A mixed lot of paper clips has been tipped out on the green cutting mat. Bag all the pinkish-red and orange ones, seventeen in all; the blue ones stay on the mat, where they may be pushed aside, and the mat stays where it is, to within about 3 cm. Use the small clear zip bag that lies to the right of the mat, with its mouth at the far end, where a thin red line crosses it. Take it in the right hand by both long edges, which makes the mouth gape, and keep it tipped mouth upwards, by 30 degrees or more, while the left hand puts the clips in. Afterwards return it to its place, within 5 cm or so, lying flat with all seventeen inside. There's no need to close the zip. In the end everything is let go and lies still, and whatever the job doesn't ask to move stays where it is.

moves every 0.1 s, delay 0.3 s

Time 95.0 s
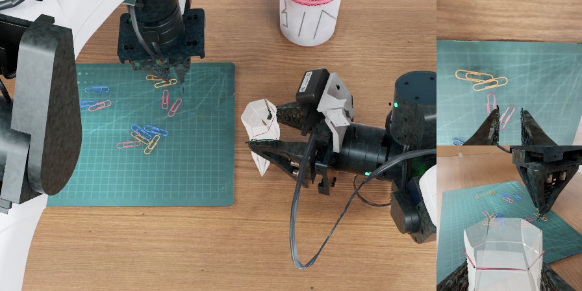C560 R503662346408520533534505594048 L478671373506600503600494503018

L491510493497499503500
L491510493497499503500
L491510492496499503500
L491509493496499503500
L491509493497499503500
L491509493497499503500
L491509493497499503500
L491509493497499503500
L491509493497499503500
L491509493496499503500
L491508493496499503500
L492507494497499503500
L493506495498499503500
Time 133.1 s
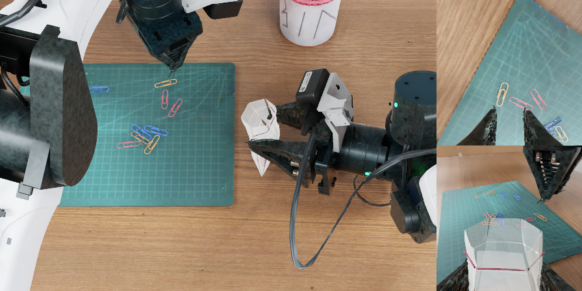C560 R503662346408520533534505594048 L478665374505600500552498414022

L494518501499505503500
L495518501499505503500
L494514500498504503500
L494511500498503502500
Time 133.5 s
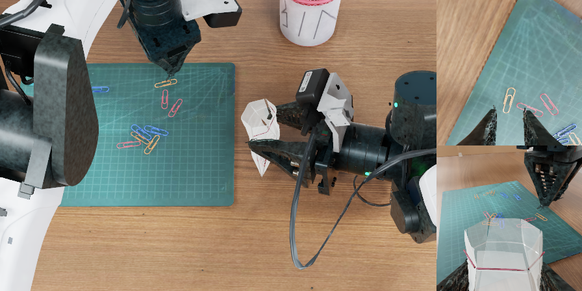C560 R503662346408520533534505594048 L477669375502600502547500412022

L495510500498502501500
L495509500
L495508500
L495508500
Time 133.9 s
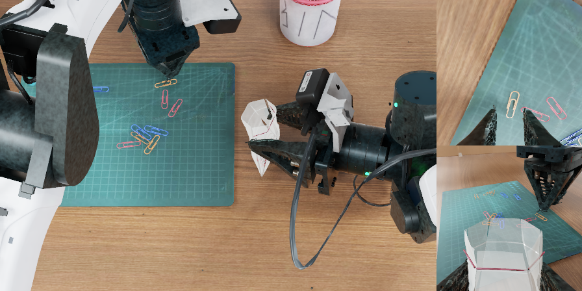C560 R503662346408520533534505594048 L477671376500600502545501411022

L496508499
L496508499
L495508499
L495507500
L495507500
L496506500
L496506500
